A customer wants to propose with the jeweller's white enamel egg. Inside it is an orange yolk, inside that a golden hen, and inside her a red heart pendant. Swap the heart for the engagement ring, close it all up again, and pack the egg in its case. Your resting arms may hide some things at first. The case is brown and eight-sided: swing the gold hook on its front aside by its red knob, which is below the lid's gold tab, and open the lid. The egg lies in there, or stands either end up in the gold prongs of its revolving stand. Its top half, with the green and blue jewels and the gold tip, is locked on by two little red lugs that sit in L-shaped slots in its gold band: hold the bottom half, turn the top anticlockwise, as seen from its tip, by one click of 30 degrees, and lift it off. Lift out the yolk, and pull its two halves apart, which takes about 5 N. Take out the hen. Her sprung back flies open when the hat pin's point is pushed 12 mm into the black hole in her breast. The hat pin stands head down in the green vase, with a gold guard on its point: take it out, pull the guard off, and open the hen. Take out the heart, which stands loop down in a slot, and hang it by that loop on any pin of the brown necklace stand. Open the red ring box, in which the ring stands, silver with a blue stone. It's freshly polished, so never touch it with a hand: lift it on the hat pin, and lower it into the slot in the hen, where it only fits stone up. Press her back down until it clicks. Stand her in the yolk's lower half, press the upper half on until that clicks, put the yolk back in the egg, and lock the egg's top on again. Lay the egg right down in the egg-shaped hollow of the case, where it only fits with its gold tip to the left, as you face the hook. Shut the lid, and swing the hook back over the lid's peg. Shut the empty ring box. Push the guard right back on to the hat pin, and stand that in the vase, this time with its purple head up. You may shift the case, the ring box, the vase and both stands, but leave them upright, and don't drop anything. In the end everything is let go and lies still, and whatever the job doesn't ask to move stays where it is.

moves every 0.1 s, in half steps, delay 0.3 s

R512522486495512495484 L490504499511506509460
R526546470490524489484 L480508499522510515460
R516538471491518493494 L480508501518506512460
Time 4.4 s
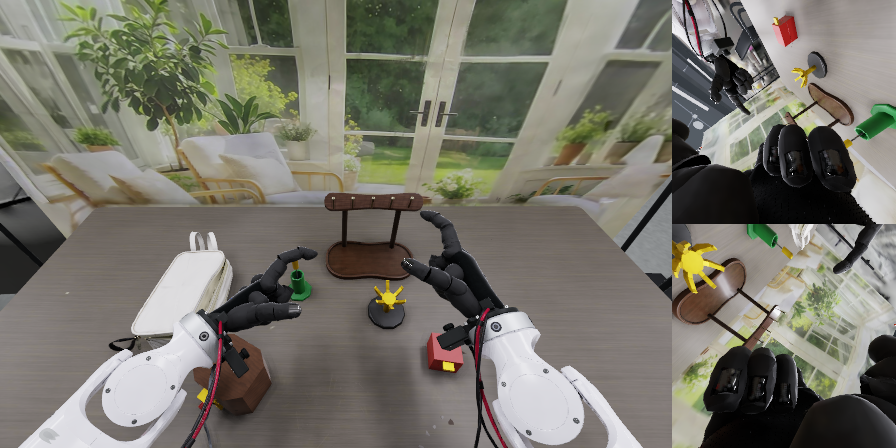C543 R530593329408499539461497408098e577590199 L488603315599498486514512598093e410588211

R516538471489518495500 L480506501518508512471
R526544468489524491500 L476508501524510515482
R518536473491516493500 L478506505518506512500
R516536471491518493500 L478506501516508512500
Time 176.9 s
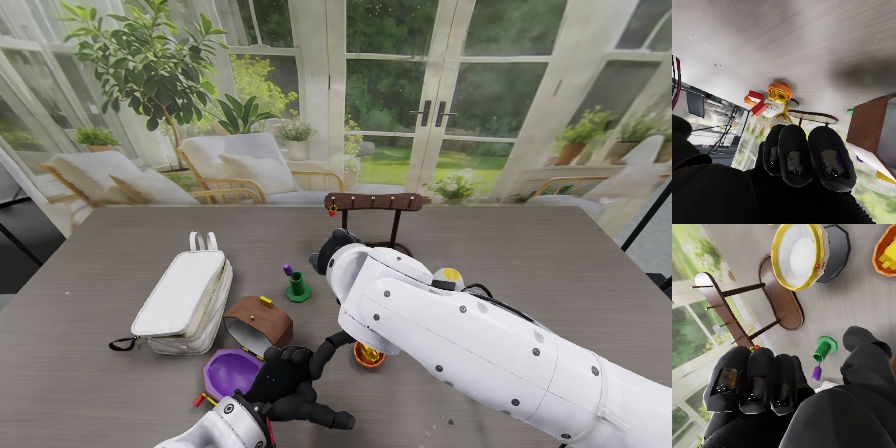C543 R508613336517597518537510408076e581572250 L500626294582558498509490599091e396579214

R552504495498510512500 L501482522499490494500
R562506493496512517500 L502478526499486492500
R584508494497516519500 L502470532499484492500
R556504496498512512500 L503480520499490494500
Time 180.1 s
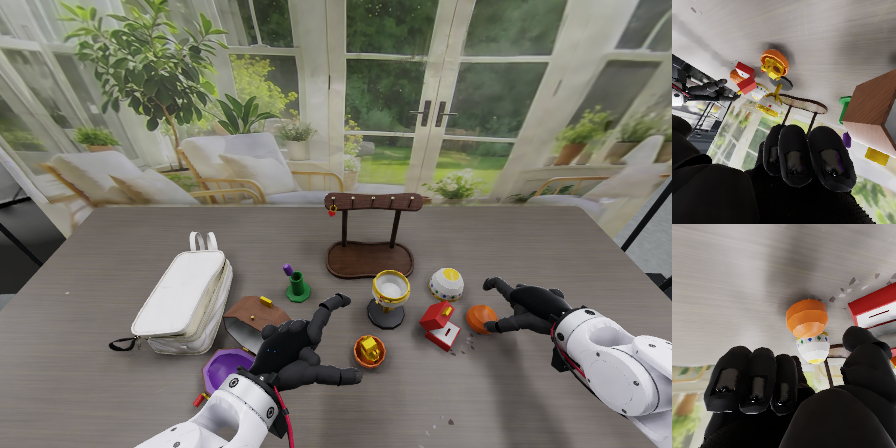C543 R585640329450585518468501405076e607568214 L500618303586550510493492599091e401583214

R512510496499504504500
R510506499
R504502499
hold
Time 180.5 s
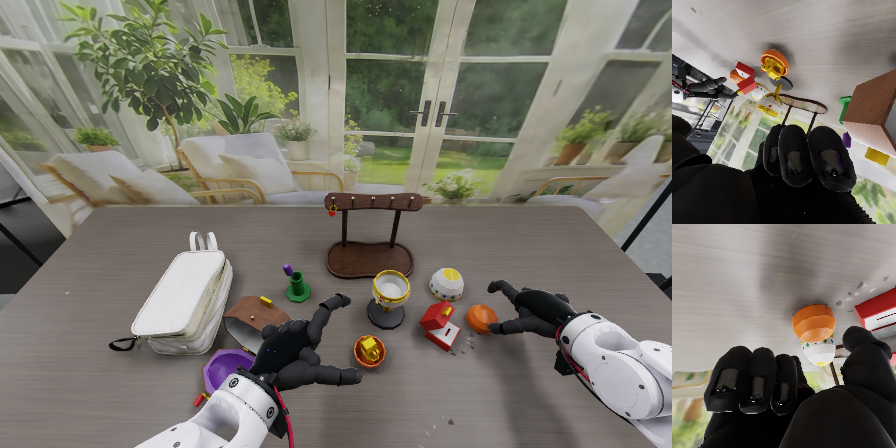C543 R588642329448583519465500407076e607568214 L500618303586550510493492599091e401583214

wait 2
R492510503
R487520506
R485524506
R489518506502498502500
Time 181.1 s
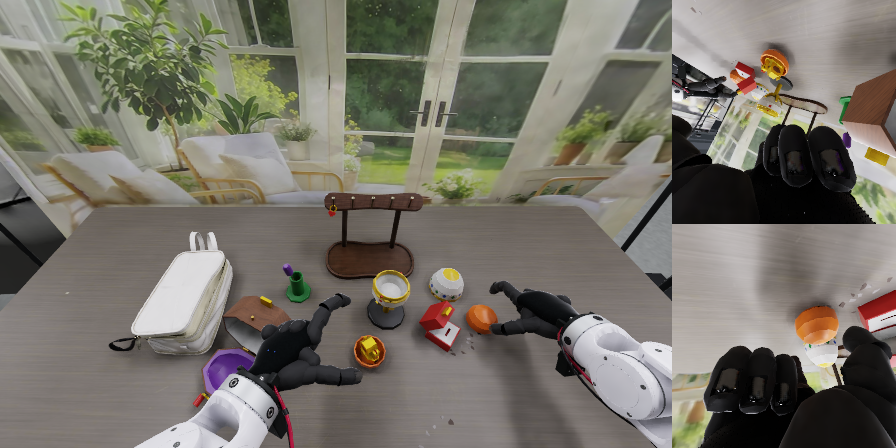C543 R588643329448583520464500407076e606569214 L500618303586550510493492599091e401583214

R490514503
R492512503
R490512503
R491512505
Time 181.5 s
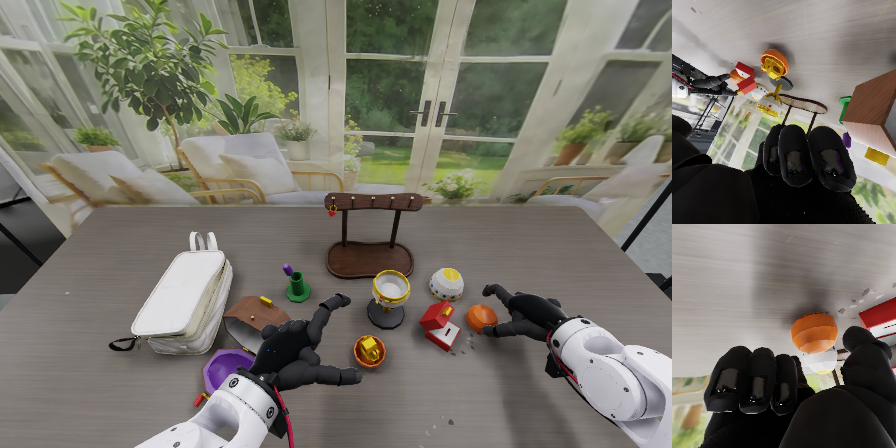C543 R586647330447583520465500406076e604572216 L500618303586550510493492599091e401583214

R491512505
R494506503
R496502503500500500460
R498500502500500500460
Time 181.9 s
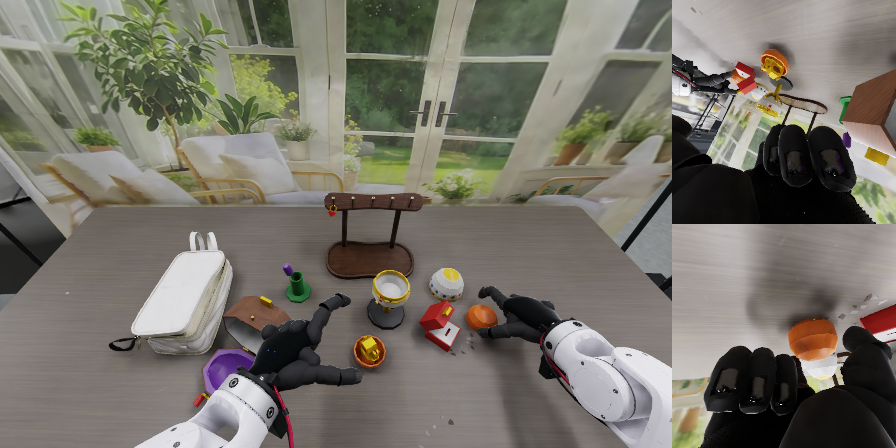C543 R584650330447583520465500407076e602573217 L500618303586550510493492599091e401583214

R500500500500500498460
R500500500500500498460
R500500500500500500460
hold
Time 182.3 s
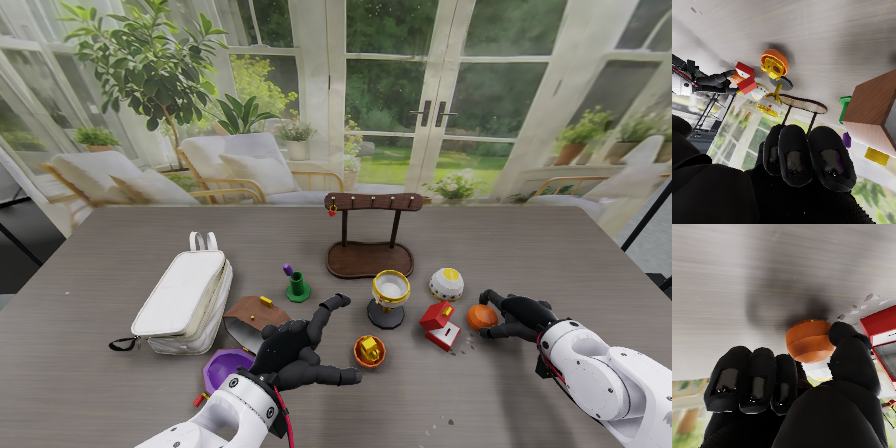C543 R584650331447583520464500407056e602573217 L500618303586550510493492599091e401583214

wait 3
R502470500
R502438500
R492404499502496500490
R481390493
R455398478
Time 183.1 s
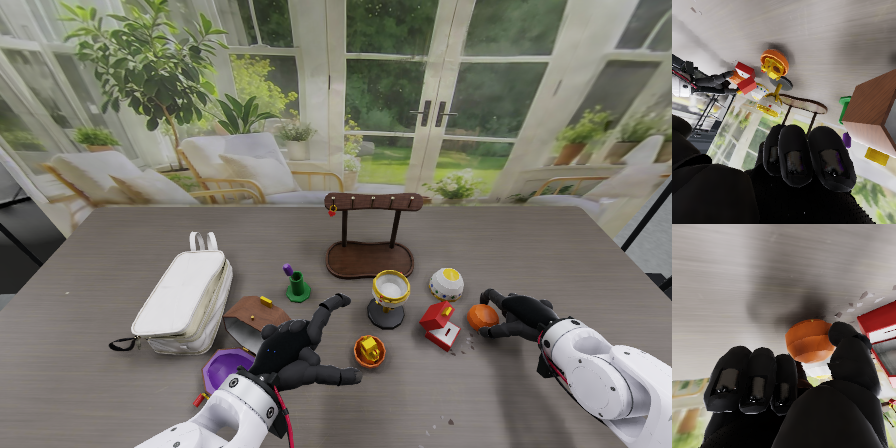C543 R584645330447583520464499407056e604571215 L500618303586550510493492599091e401583214

R430414463502496498490
R419450457500494500490
R426472460
R432486461
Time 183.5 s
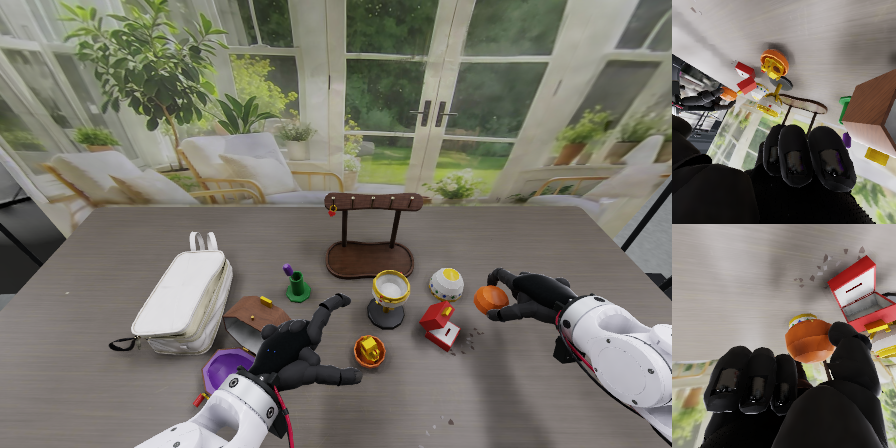C543 R577625327448583519465500406056e611563211 L500618303586550510493492599091e401583214

R454492474
R452500474
R443504472500498500490
R424506462
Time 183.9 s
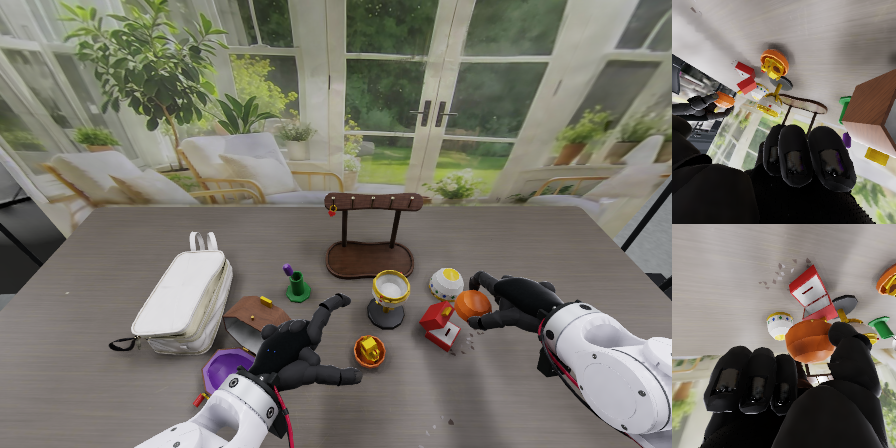C543 R564621320447583519467500406056e612562207 L500618303586550510493492599091e401583214

R450504475
R447508479
R439510480
R420512475
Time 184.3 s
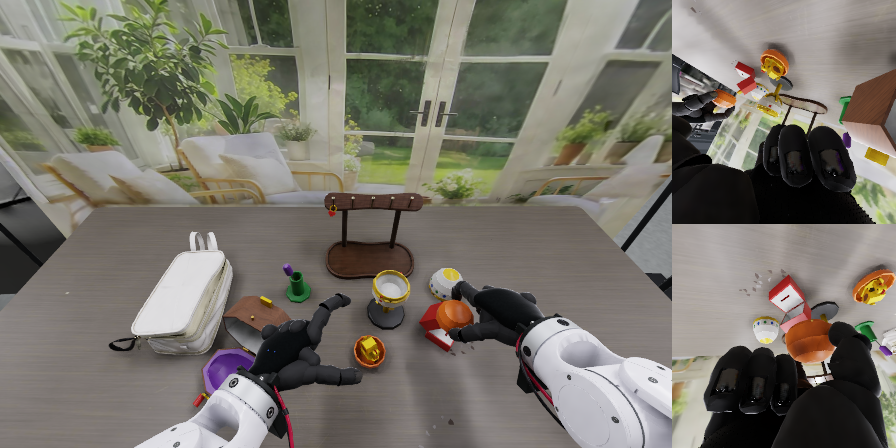C543 R554622315447583518468500405056e610564206 L500618303586550510493492599091e401583214

R447506485
R446508489
R439512495
R420518491
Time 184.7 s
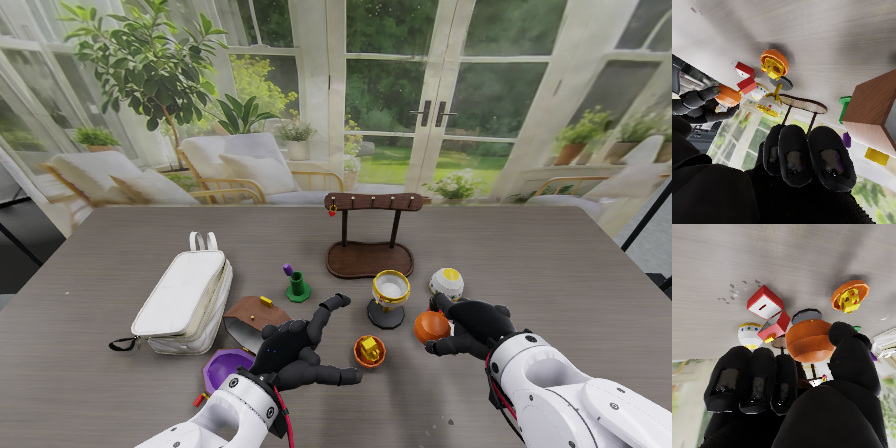C543 R543625311447583518468500405056e606569207 L500618303586550510493492599091e401583213

R449512495
R454512500
R457516508
R450516505
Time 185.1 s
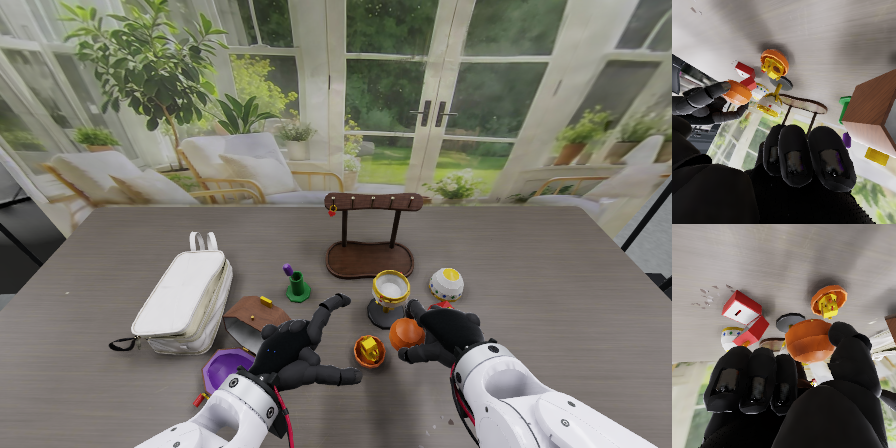C543 R532628310447583518468500405056e601575209 L500618303586550510493492599091e401583213

R462514505
R470510504
R480506503
R486506504
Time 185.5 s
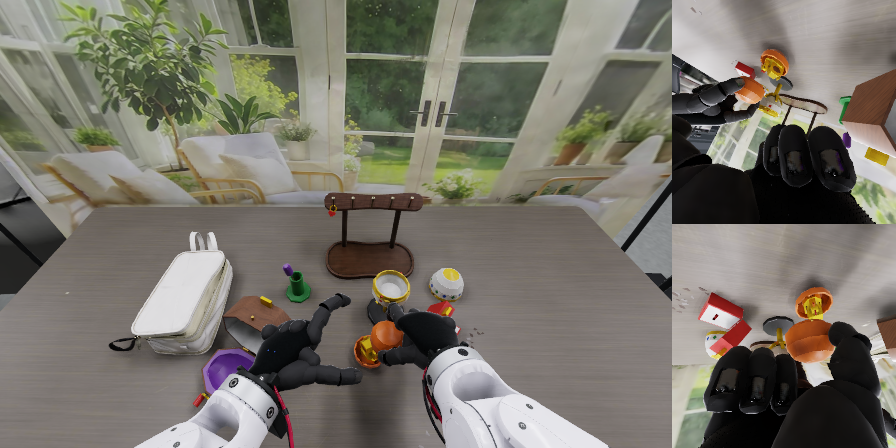C543 R524631311447583518468500405056e596580211 L500618303586550510493492599091e401583213

R491510505
R491512505
R490510503
R490510503
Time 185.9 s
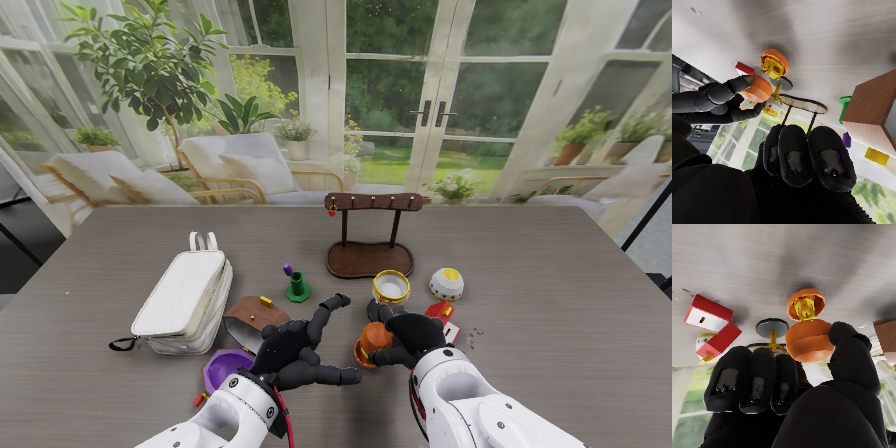C543 R521633311447583518468500405056e593582212 L500618303586550510493492599091e401583213

R489510506
R492506503
R494500503
R498496502
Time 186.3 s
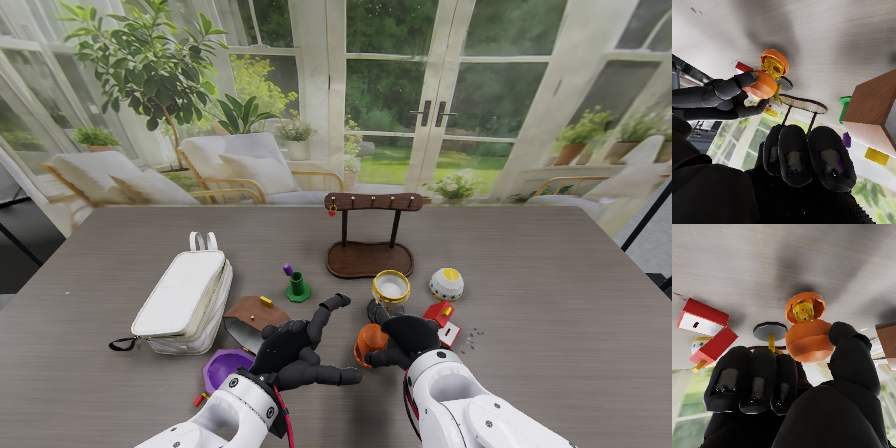C543 R520636312447583518468500405056e591583213 L500618303586550510493492599091e401583213

R498496502
R498496502
R498496500
hold
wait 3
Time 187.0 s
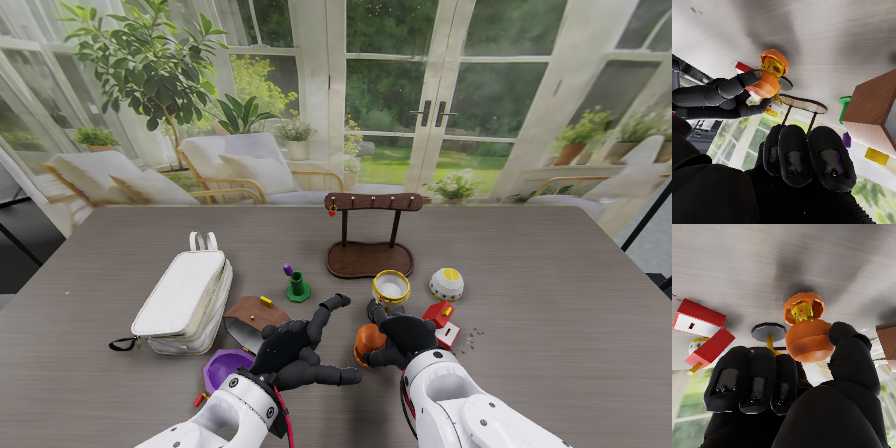C543 R519636312447583518468500405056e590583213 L500618303586550510493492599091e401583213

R500512500500502500490
R500522502498504500490
R500522498
R500518498
R500518498
R499520496
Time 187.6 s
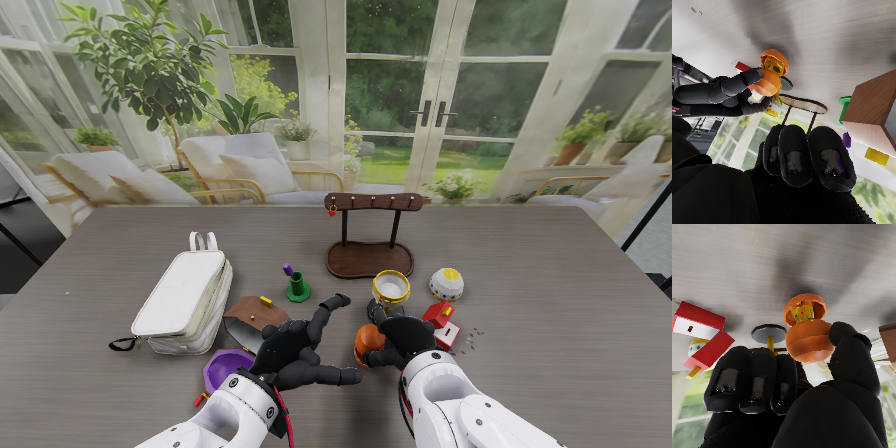C543 R519638313447583519466500406056e589584213 L500618303586550510493492599091e401583213

R497514496
R497514496
R497516496
R499518496
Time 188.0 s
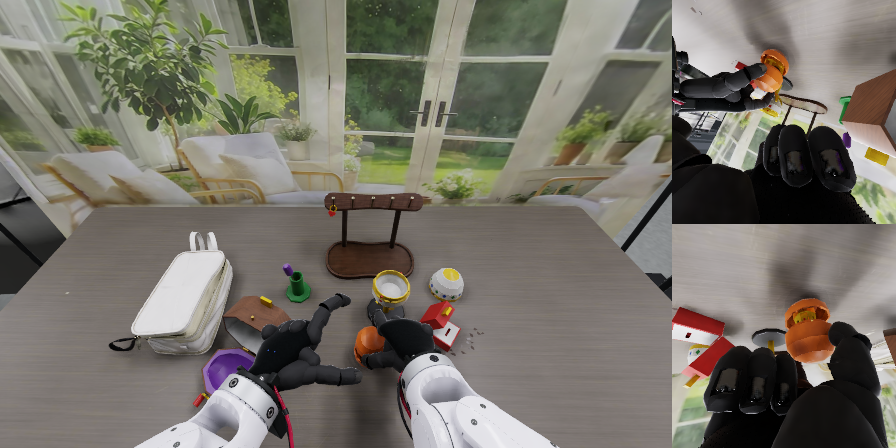C543 R519640313447583519466500406056e588585213 L500618303586550510493492599091e401583213

R499512496
R499506496
R497504496
R498504498
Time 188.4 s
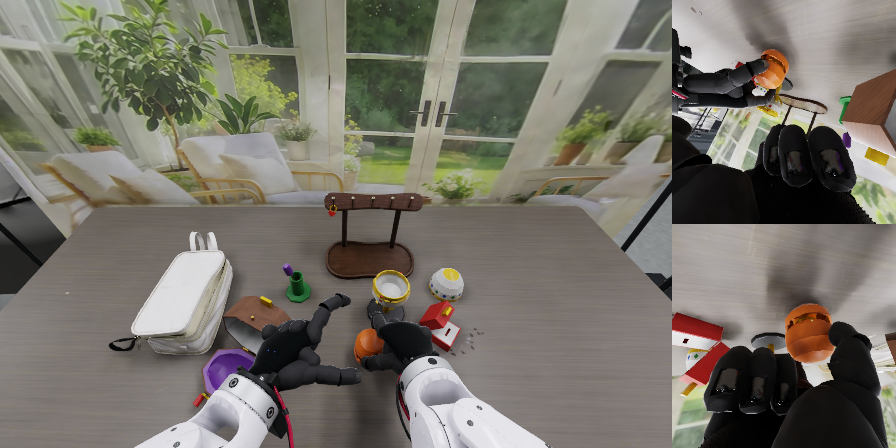C543 R519642313447583519466500406056e588585212 L500618303586550510493492599091e401583213

R500504498
R500502498
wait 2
R500502498
R500500498502500500490
R500504498
R500506498
R498506498
R498504498
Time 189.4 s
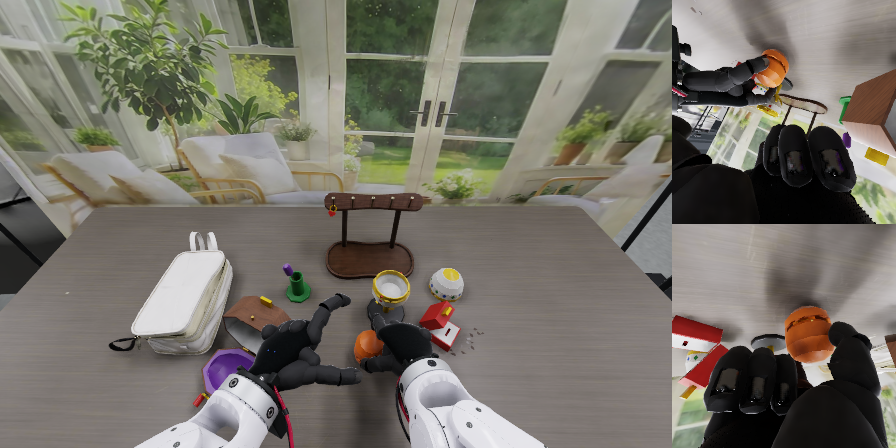C543 R519643312447583519466500406056e587585212 L500618303586550510493492599091e401583213

R500506498
R504506497
R504508497
R502508498
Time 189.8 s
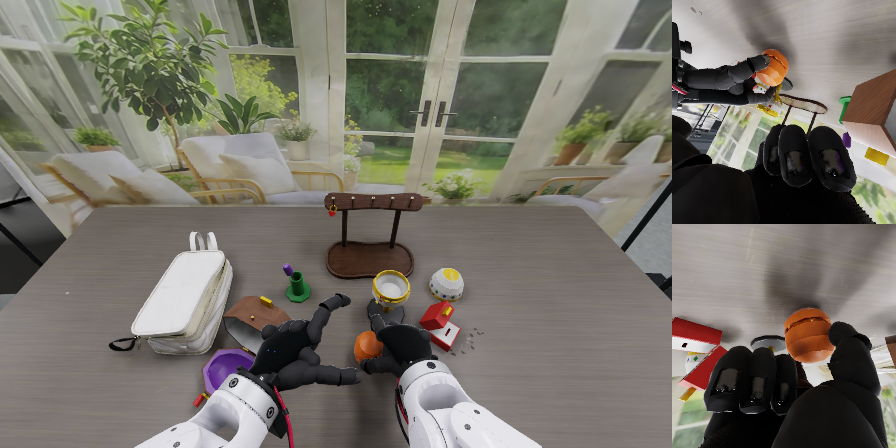C543 R519643312447583520466501406056e587585212 L500618303586550510493492599091e401583213

R502508498
R502510498
R501512496
R501510496
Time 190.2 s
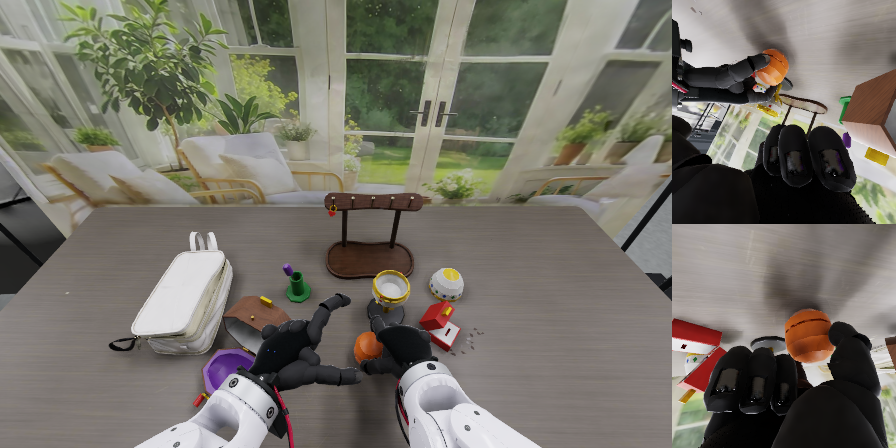C543 R519644312447582520466501406056e587586212 L500618303586550510493492599091e401583213

R502504498
R502500500
R500496500
R500494502
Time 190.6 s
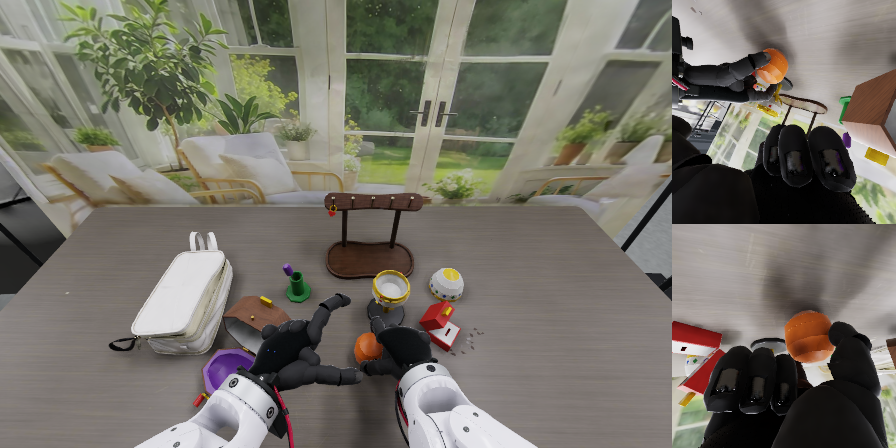C543 R519645312447582520466501406056e587586211 L500618303586550510493492599091e401583213

R501484504
R501476506
R501480506
R501490506
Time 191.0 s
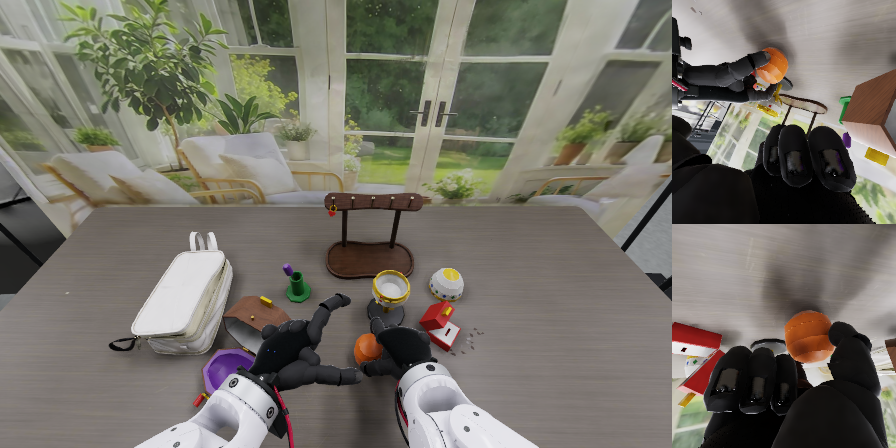C543 R519644311447583518466499406056e587585212 L500618303586550510493492599091e401583213

R503496506
R503496506
R503496504
R503496504
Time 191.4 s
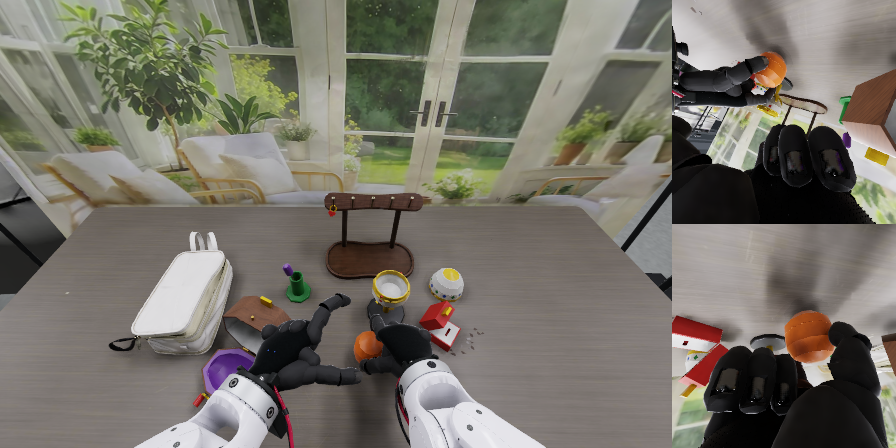C543 R519642312447583519466500406056e588585212 L500618303586550510493492599091e401583213

R503496504
R501496504
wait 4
R504472499500504500490
R510442501500508500490
R510422503502510502490
R508446503502506502490
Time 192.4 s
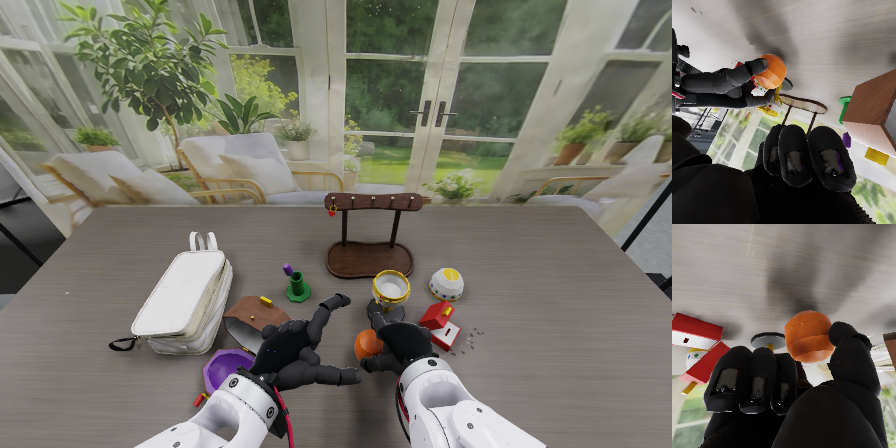C543 R520640312448583519465500406056e589585212 L500618303586550510493492599091e401583213

R506446503500504502490
R512440502498508500490
R513420506502508500490e504498499
R508446503e494506489
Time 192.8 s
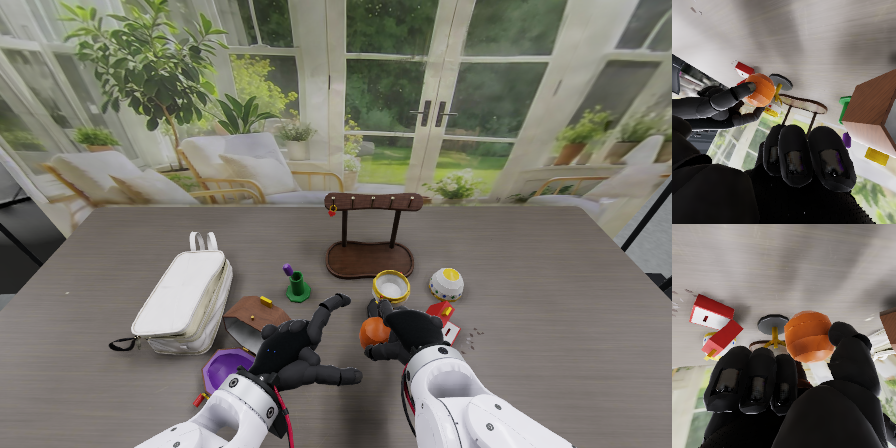C543 R522629312448583522460499408056e591583212 L500618303586550510493492599091e401583213

R509450509502508502490 L505500522499496496500
R516446512498512502490 L512500543499492492500
R519428524502512502490 L516496556499490492500
R513450518504508501490e484510502 L511496537499494494500
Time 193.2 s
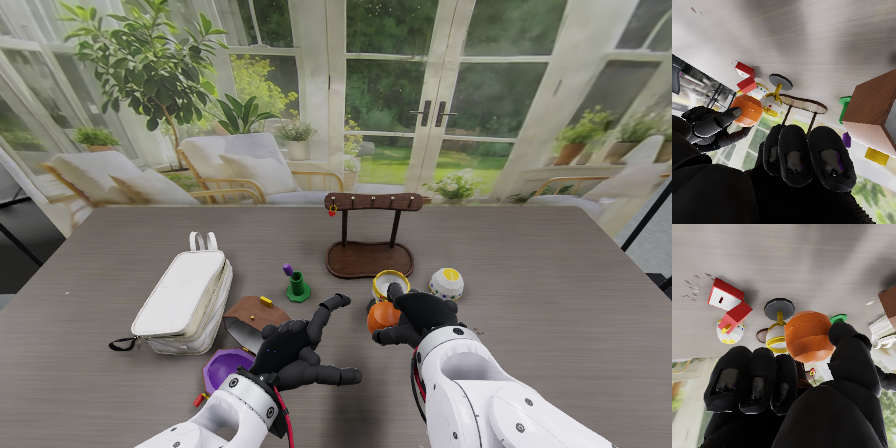C543 R525617313450583525455499411056e592582213 L501619303586549510492493599091e402583214

R515480536502510500490e460526500 L510496539499492494500
R519504552496516503490 L513498551499490492500
R525504561498518502490 L516494556501488490500
R514504557502514502490e446524520 L513496553501490492500
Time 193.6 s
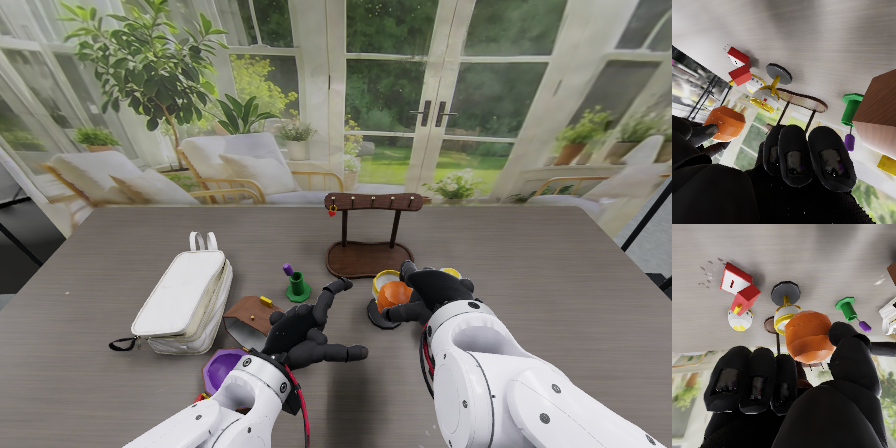C543 R528607318452583529448500414056e590583217 L503618312588545514487494599091e408587217

R503512550500510502490e439528511 L512498545499492492500
R497520539496510503490 L510496539499492494500
R499516533498508500490 L508498531499494494500
R500510526e458514504 L508498525499496496500
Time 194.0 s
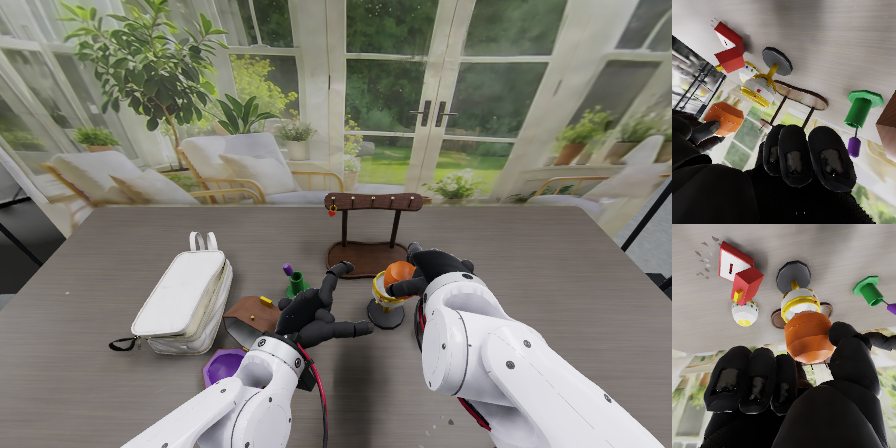C543 R531608329454582534440500420056e581587220 L506618322589540521480495598091e415589221

R498508516500502500490e457516494 L504498518
R497514506 L501498510
R494518503498502502490 L501500504
R496518503
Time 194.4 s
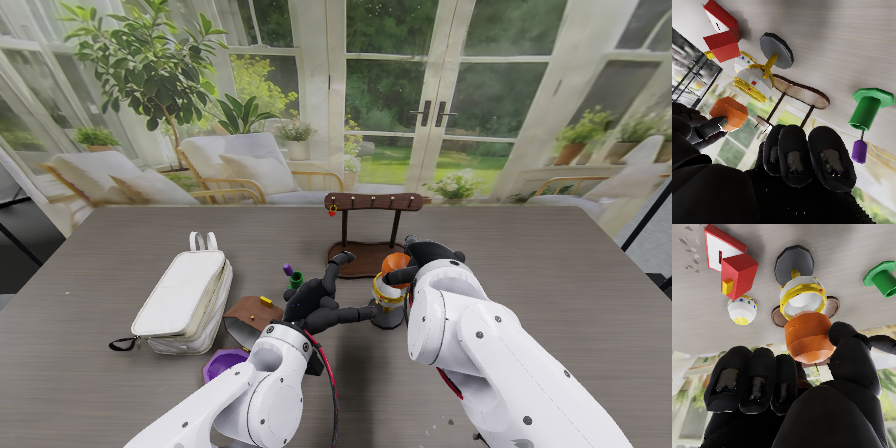C543 R532610335456582536437500422056e574590222 L508617326590538523477496597091e419590223

R496520503e466512489
R497520505500502500490e462512487
R496518501
R498512500
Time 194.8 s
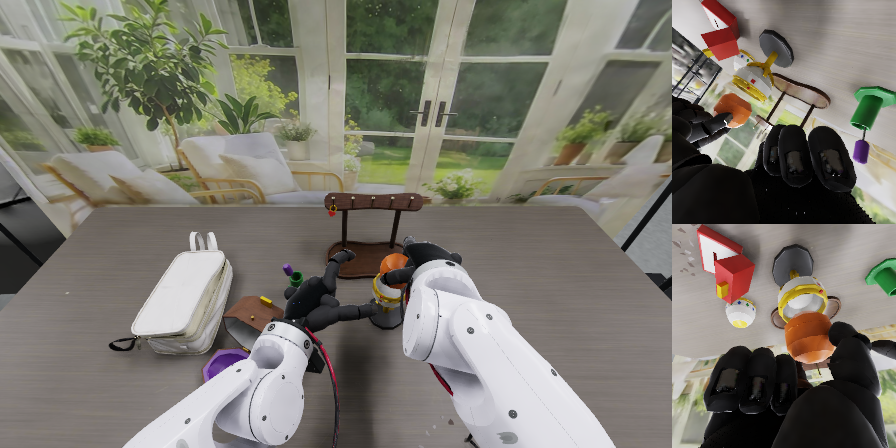C543 R531612336456582537436501423056e569591221 L508617327590538523477496597091e419590224

R498506500
R498504498
hold
hold
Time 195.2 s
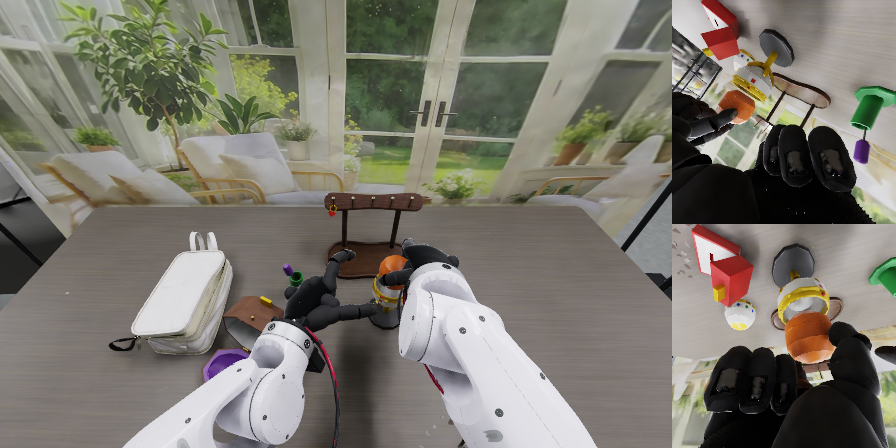C543 R531615336456582537435500424056e566593220 L508617327590538523477496597091e419590224

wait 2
R498512498
R496522499500502500490
R497530496
R497528496e476506485
R500520498e476506487
R500516498
